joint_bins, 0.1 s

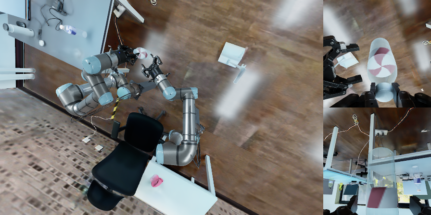R joints -234 -77 107 -183 -56 -16, 386 255 1073, 28 88 -38, -95 30 0, 88. L joints 57 -119 101 -96 -83 -14, 398 306 1162, 41 -12 -90, 30 96 0, 31. Camera 493 -72 1954, -36 7 -93, 49 -83 -25

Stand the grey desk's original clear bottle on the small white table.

128 128 128 128 128 128 254 126 128 128 128 129 126 0
